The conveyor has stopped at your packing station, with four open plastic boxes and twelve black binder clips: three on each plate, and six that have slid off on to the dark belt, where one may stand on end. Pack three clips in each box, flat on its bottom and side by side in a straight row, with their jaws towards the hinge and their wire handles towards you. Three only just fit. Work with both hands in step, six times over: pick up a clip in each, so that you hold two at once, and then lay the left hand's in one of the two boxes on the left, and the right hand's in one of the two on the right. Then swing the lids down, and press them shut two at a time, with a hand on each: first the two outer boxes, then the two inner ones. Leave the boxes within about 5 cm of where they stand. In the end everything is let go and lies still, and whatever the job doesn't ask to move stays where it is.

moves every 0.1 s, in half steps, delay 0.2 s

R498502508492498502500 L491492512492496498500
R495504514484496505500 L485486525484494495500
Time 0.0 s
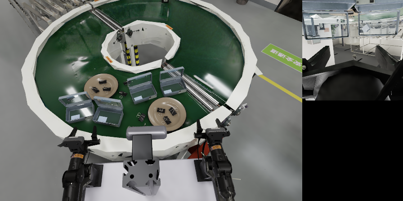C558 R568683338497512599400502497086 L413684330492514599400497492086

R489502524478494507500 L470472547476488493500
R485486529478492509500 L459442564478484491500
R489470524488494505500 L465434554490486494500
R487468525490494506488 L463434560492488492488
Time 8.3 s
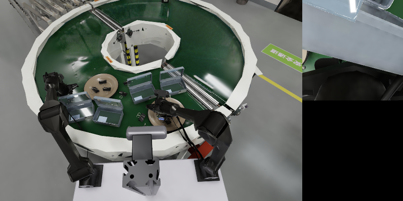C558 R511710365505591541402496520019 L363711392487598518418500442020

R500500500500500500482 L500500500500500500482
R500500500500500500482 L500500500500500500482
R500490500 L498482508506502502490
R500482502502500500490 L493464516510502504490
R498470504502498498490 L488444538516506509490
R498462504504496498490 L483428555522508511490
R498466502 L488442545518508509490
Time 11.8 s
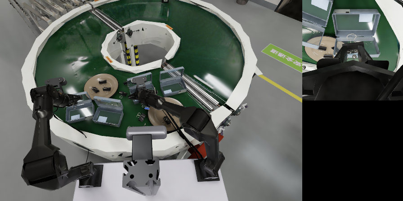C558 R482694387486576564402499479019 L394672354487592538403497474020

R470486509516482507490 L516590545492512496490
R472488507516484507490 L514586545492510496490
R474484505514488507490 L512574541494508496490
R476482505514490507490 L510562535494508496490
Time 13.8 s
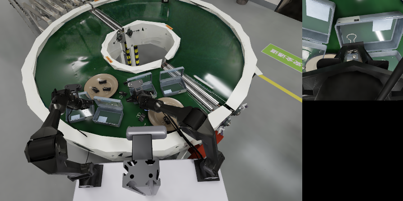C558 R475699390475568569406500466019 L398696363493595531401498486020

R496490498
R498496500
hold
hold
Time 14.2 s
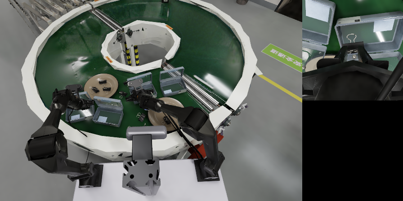C558 R475697390473566570406499465019 L398698364494595531401498486020

hold
R498504502494500498490 L500508498
R498506504488500495490 L500516496
R500508508482502493490 L500522498502502502490
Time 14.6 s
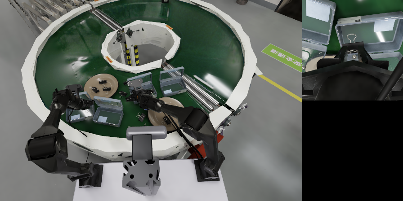C558 R475696390473566570407499464019 L399698364494595531401498486020

R504516510478502491490 L498524500
R506522508476502489490 L498522502
R504524508476502489490 L498520502
R502522508476502491490 L500520502
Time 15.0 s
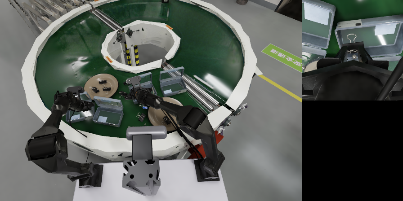C558 R473696391475573564407499464019 L399701363494595531401498486020

R502520508476500491490 L500520502
R502520506478500493490 L500518502
R502520506478500493490 L500516502
R502526504480502493490 L502516502
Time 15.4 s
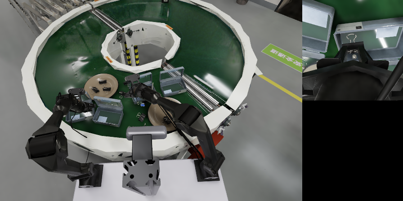C558 R473699392479581554406500465019 L399705363494595531401498485020

R500530504480502493490 L502516502
R500530502482500495490 L502514502
R502530502484500495490 L502512502
R500530500488500497490 L504510502
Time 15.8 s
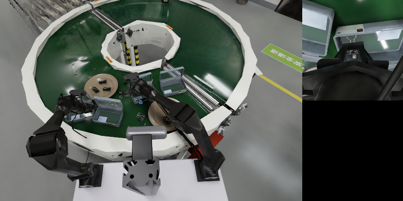C558 R473702393483587546406500465019 L399707363494595532401498486020

R498530500492502500490 L504508502
R498522500 L504504502
R496518500 L502502502
R494516500 L502504500
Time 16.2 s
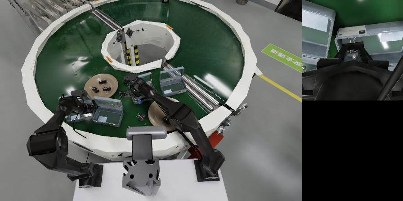C558 R473706393485590541407501464019 L400709363494595532401499486020

R492514500
R490516498 L502504500
R486516493 L502504502
R486516493 L500504502
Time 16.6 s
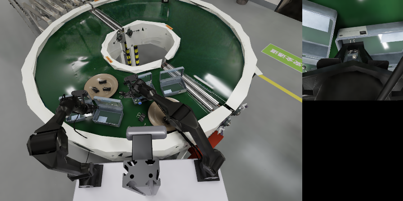C558 R473708393485590541407501464019 L401710363494595532401499486020

R490516496 L498504500
R490510496
R494506498
R494504498
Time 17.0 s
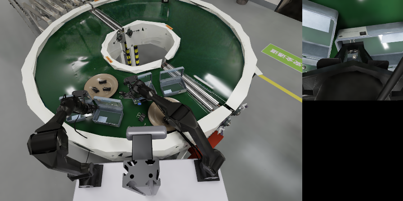C558 R472710393485590541406501465019 L401710364494595532401499486020

R494504498
R494504498
R496502498
R498502498
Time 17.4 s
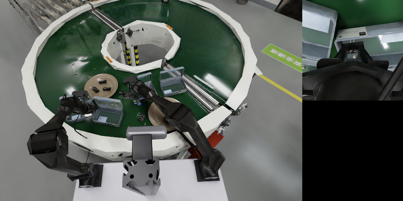C558 R472711393485590541406500465019 L401710364494595532401498486019

hold
hold
hold
R500500498500500500514 L500500500500500498514
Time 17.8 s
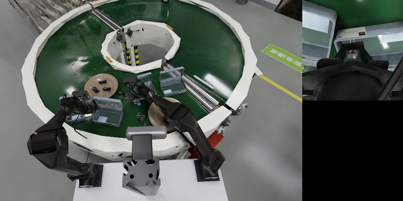C558 R471711393485590541406500465019 L401710364494595532401498486019

R498498498500500500510 L500500500500500500509
R498498498500500500507 L500500500500500500507
hold
hold
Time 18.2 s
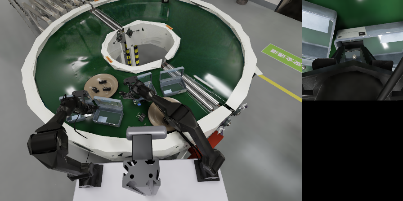C558 R471711392485590541406500465028 L401710364494595532401498486029

hold
R502488500 L500490500
R502480498 L500482498
R504466494 L500468496
R504456492 L502454494
R518444495500494500500 L496444490
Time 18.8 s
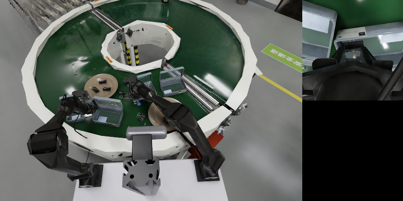C558 R471710392485590541406500466028 L401710363494595531401498486028

R532436499498488498500 L493442484
R556446505498478496500 L485442473502504498500
R579460514498470494500 L479442467502506496500
R573476515498474494500 L483452471502506496500
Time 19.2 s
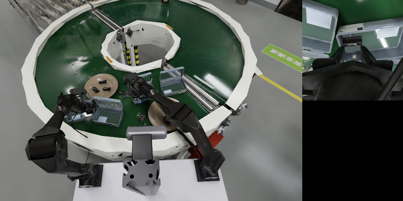C558 R473702391483590540407499462028 L401703362494595532401498487028

R570486511500468494500 L483444471506510496500
R568492501502462494500 L483432469510514496500
R550496496502466494500 L487440477508512496500
R542496492502466496500 L502436502508514496500
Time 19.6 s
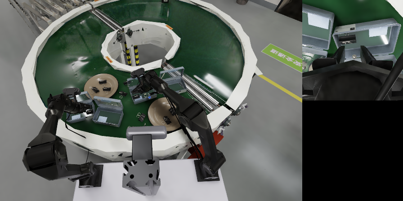C558 R487696393479591535416502446028 L396693356497594535400500491028

R537500482502464494500 L515430523508514496500
R531504481502468496500 L517438527506512496500
R531504479502468496504 L528444537504510496504
R531506477502466494500 L538450548502510494500
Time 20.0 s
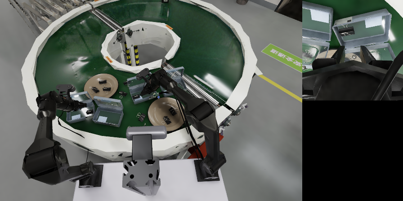C558 R495694391476591533428506430028 L396682358499592540400500498028

R527508479500470494500 L534462544502508494500
R531508479500468494500 L538466546502506496500
R537510476498464494500 L546464554502506496500
R531512479498470496500 L540470548502506496500
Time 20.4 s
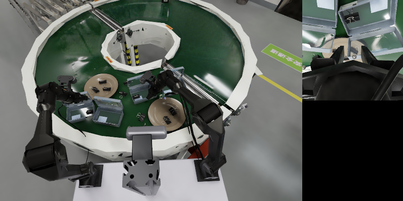C558 R499693388474592531440510421031 L400676364502591541400501503032

R535512480498468496505 L544476550502508496505
R541514476498464496505 L550482554504510498505
R535514480496470496500 L546484546504508498500
R537514478496468496500 L550496548506512498500
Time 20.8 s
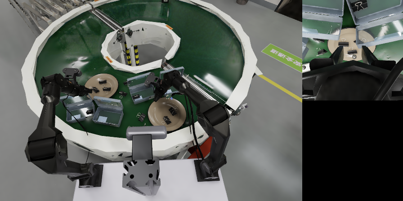C558 R506692385472592528456514411034 L406673373504591542400501507035

R539516472494466496500 L554506552508516498500
R535520472492468496500 L546506548508514498500
R535522470492466496500 L550514546508516498500
R538522466492464494500 L556520547510518498500
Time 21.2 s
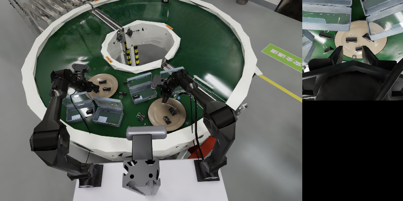C558 R513691383471592525474518405036 L414675380507591542401501514036

R530522467490470496500 L550516540510516498500
R532522465490468496500 L554520537508516498500
R534526463488466495500 L561528533504516498500
R528526467488468497500 L553522526504514498500
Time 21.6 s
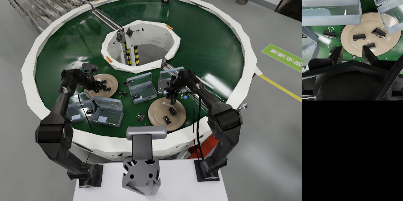C558 R520690380471593522494521402036 L422681387511590542403500524036

R530530465488466497500 L557524527502516498500
R532530461488464497500 L559524529502518498500
R526532463486468497500 L553516526504516498500
R524536465486470497500 L551512524504514498500
